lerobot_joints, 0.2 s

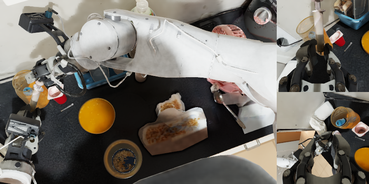R joints 22 -79 -16 -69 65 16 34, 515 155 238, 20 77 -61, 34 -64 -69, 35. L joints 0 -19 30 -121 34 37 7, 481 212 124, 90 -36 -24, -43 -80 -42, 13. Camera 178 15 896, 31 -11 -94, -34 -94 0
{"right_j1.pos": 21.9, "right_j2.pos": -79.3, "right_j3.pos": -15.6, "right_j4.pos": -69.4, "right_j5.pos": 64.9, "right_j6.pos": 15.7, "right_j7.pos": 33.7, "right_grip.pos": 29, "left_j1.pos": 0.4, "left_j2.pos": -19.3, "left_j3.pos": 30.2, "left_j4.pos": -121.0, "left_j5.pos": 34.0, "left_j6.pos": 36.7, "left_j7.pos": 6.5, "left_grip.pos": 11}

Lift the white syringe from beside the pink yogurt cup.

{"right_j1.pos": 23.0, "right_j2.pos": -81.2, "right_j3.pos": -18.2, "right_j4.pos": -67.5, "right_j5.pos": 59.2, "right_j6.pos": 10.2, "right_j7.pos": 35.8, "right_grip.pos": 30, "left_j1.pos": 3.7, "left_j2.pos": -19.4, "left_j3.pos": 27.3, "left_j4.pos": -117.2, "left_j5.pos": 27.4, "left_j6.pos": 36.5, "left_j7.pos": 16.2, "left_grip.pos": 7}
